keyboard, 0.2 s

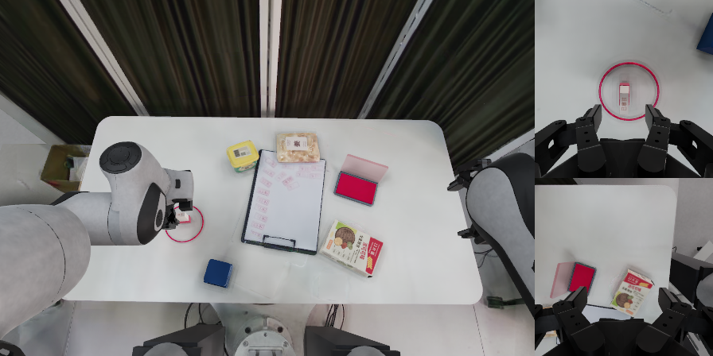R 383 566 170, -1 100 1, -1 1 -100, 85. L -241 786 232, 1 100 1, 10 1 -100, 52. Camera 886, 1 92 39, 100 -1 0

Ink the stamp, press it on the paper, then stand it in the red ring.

L> d1 f24 e1
